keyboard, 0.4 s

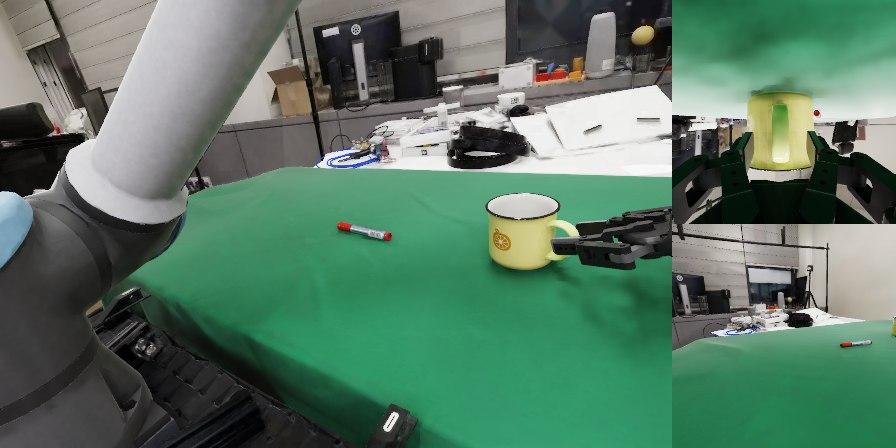R 270 254 426, -49 34 80, -85 0 -52, 48. Camera 314, -7 39 92, 99 17 0

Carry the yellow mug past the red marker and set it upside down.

> x13
